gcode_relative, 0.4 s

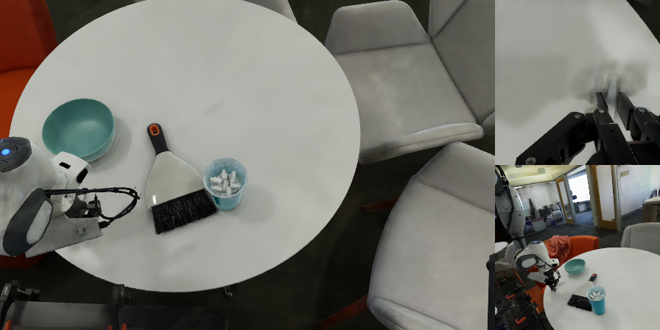R 369 21 21, 0 0 -100, -32 95 0, 18. Camera 58 -342 928, 46 -1 -89, 1 -100 1

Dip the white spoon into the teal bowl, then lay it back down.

G91 G1 X-0.2 Y0.1 Z0.1 A0.1 B0.0 C0.1 S0.3
